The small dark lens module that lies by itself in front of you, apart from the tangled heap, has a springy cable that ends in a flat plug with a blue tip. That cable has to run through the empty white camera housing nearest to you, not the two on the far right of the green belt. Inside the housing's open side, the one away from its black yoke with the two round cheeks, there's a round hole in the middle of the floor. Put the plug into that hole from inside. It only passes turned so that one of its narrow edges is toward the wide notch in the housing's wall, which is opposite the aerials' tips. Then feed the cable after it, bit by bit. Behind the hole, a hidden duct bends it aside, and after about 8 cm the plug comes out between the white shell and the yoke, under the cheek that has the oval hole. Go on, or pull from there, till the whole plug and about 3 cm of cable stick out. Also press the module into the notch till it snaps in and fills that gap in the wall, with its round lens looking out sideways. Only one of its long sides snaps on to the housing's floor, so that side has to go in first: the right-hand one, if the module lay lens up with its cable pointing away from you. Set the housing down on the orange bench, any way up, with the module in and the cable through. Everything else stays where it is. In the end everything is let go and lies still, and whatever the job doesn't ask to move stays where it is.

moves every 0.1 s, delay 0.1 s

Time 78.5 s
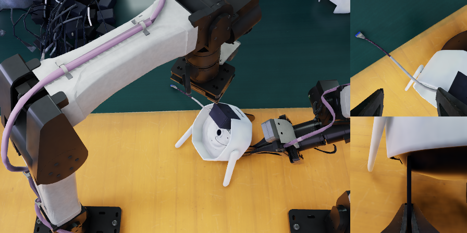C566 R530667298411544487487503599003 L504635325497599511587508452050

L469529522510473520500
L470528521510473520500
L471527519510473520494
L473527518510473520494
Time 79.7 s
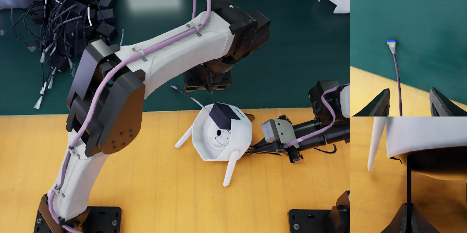C566 R530667298411544487486503599003 L498653340463591519592533520039

L479511498503491517500
L479513498503491518500
L479513498503491518500
L479510498502494517500
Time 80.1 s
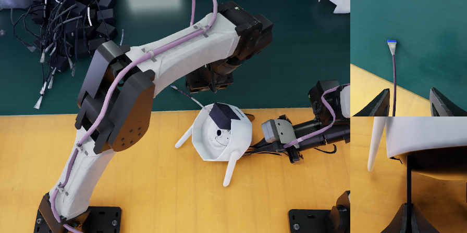C566 R530667298411544487486503599003 L498656341459589518589535531039

L478506496501497516500
L477503496500499516500
L478502496499500515500
L479502496499501515500
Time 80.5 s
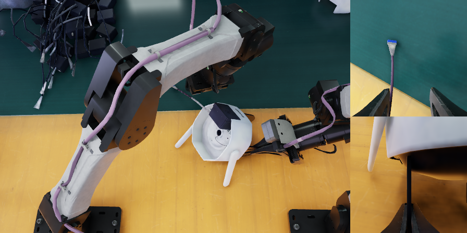C566 R530667298411544487486503599003 L498657341457588517587536534039

L479503496499501515500
L481503496499501514500
L485500497499501510500
L490497498499501506500
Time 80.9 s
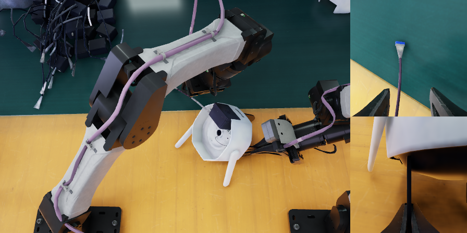C566 R530667298411544487486503599003 L494659340448584517583545534039

L494495499500501503500
L497497500
L499498500
hold
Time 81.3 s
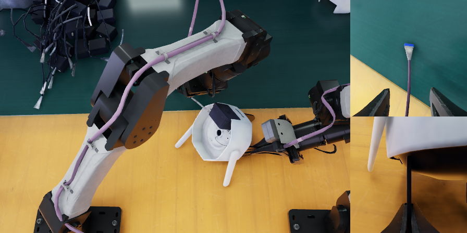C566 R530667298411544487486503599003 L493659340445582517582548533039

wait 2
L499504498500499498490
L498508498501498497490
L498509498501498496495
L502503501503498494500
